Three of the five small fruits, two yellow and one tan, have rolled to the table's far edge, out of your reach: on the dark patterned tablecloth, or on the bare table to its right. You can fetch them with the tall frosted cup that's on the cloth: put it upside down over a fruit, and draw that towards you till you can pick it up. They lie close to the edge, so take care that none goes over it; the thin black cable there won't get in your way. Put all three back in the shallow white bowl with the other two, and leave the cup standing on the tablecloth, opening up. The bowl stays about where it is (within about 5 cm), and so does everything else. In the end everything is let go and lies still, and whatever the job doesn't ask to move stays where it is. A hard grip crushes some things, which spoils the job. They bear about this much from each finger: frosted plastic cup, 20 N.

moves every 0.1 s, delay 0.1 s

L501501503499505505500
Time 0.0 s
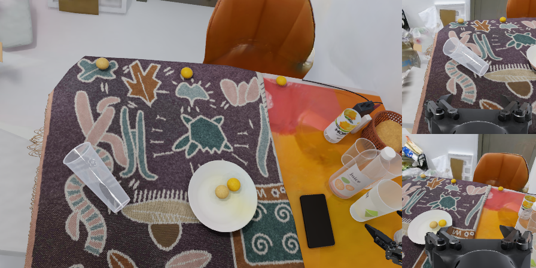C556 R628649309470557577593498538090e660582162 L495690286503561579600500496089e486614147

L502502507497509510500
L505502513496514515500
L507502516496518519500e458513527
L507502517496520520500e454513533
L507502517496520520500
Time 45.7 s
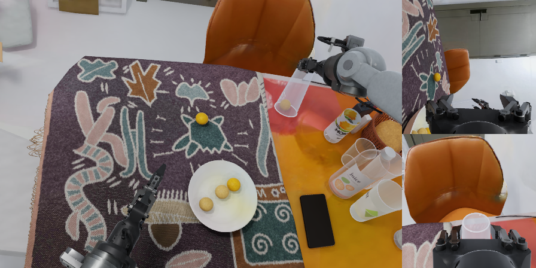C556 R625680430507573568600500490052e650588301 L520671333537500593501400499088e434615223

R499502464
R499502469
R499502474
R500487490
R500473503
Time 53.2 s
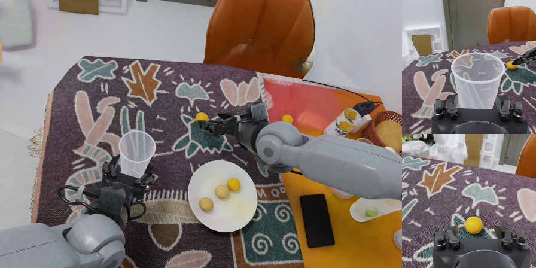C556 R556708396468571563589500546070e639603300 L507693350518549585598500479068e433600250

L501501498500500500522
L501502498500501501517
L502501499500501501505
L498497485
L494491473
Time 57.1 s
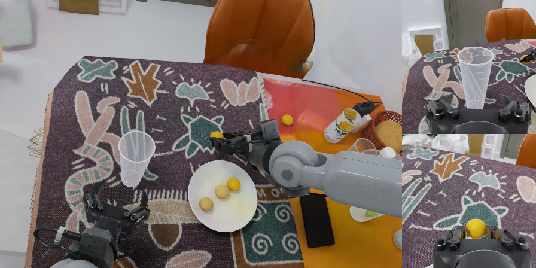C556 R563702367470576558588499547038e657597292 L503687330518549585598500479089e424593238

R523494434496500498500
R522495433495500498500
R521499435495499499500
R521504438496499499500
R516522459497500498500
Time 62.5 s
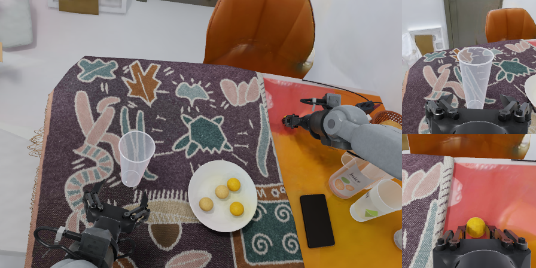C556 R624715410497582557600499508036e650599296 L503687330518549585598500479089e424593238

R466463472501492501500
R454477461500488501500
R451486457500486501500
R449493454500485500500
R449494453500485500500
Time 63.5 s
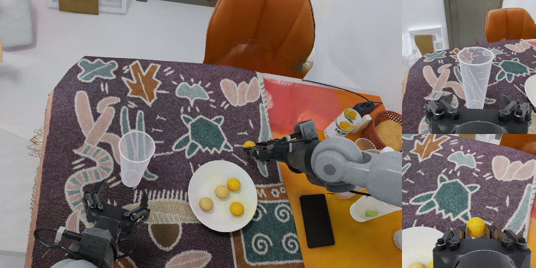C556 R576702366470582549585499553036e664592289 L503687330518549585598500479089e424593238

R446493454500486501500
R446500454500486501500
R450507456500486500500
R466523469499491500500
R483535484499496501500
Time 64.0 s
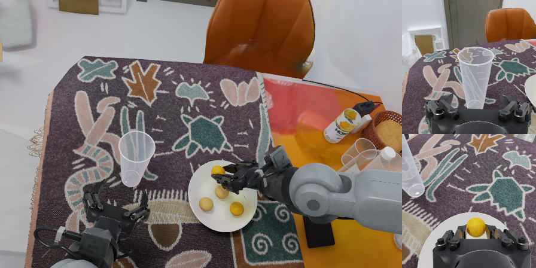C556 R556704347461581543573499568036e661595290 L503687330518549585598500479089e424593238

R496535495
R500528497
R499513499500500500516
R500505499500500500516
R500500500500500500512
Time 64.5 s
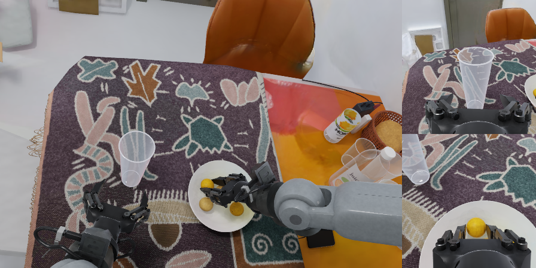C556 R556714346460581542572499569050e657599291 L503687330518549585598500479089e424593238

hold
R502486498
R504471496
R512453493500500500506
R519443491501500501506
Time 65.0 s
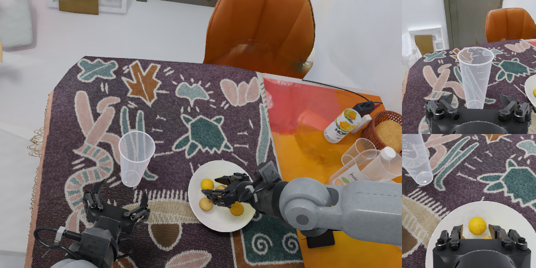C556 R558706343461582541572499570052e663594288 L503687330518549585598500479089e424593238

R537452487501501501520
R552466482501501500517
R556479481500501499523
R551484482500501499514
R538488488500501500514
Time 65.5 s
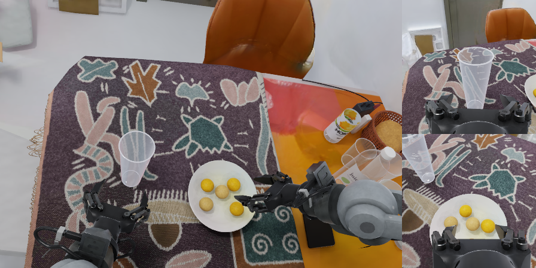C556 R578690335460582542571499570081e679581275 L503687330518549585598500479089e424593238

R528491491500501500508
R515494496501501500505
R506497499
hold
hold
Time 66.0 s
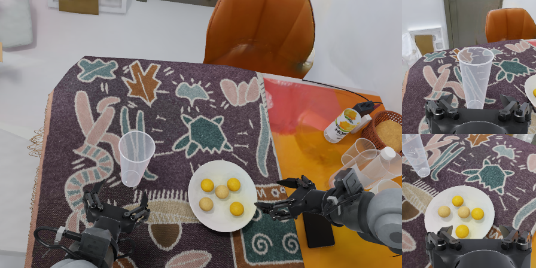C556 R585688333460581542572499569088e685576268 L503687330518549585598500479089e424593238

hold
hold
hold
hold
hold
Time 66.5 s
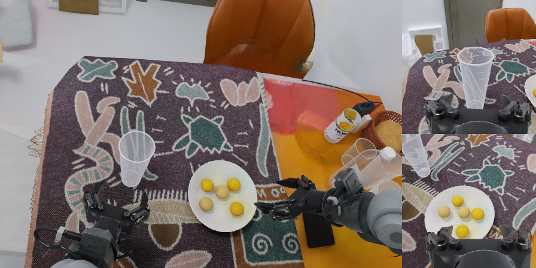C556 R585687333460581542572499569088e685576268 L503687330518549585598500479089e424593238

hold
hold
hold
hold
hold
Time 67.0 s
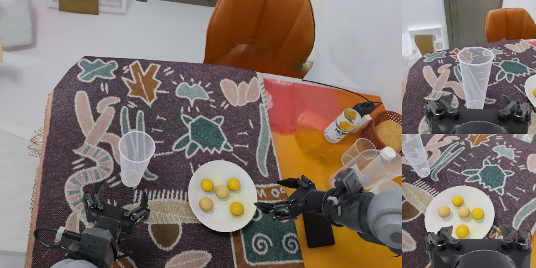C556 R585687333460581542572499569088e685576268 L503687330518549585598500479089e424593238

hold
hold
hold
hold
hold
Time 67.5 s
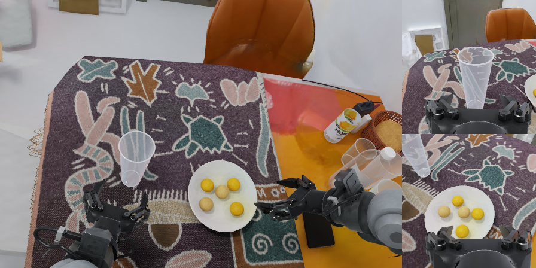C556 R585687333460581542572499569088e685576268 L503687330518549585598500479089e424593238

done
